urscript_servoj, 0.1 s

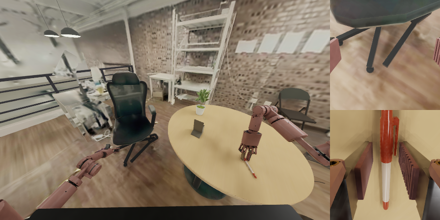R joints -60 36 85 -74 64 122 15, 407 -539 19, -29 3 -96, -14 -99 1, 25. L joints -82 -98 95 -100 20 43 -26, 589 444 -107, 76 1 -65, 0 -100 -2, 81. Torso joints 0. Base. Camera 54 1 611, 86 -1 -52, -1 -100 0
servoj([-1.0470, 0.6205, 1.4814, -1.2844, 1.1237, 2.1306, 0.2658]) # right
rq_move(177) # right
servoj([-1.4287, -1.7081, 1.6597, -1.7446, 0.3479, 0.7582, -0.4465]) # left
rq_move(1) # left
set_torso([0.000])
set_base([0.000, 0.000, 0.0000])

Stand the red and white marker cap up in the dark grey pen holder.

rq_move(255) # right
set_base([0.000, 0.000, 0.0002])
